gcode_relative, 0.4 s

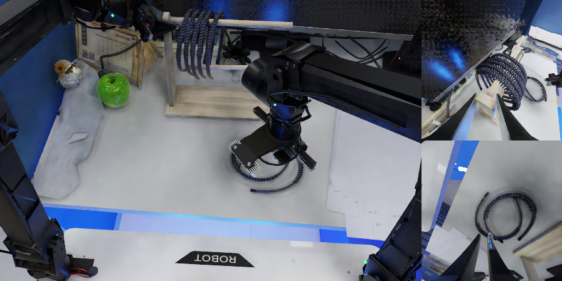R 230 -123 82, -10 -7 -99, 81 57 -12, 13. L 460 125 223, 38 -77 -50, -86 -50 12, 33. Camera -114 -7 704, 52 4 -85, 6 -100 -1

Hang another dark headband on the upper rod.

T1 G91 G1 X0.1 Y0.0 Z0.5 A0.0 B0.0 C0.0 S13.7
T2 G91 G1 X0.0 Y0.0 Z0.0 A0.0 B0.0 C0.0 S24.3
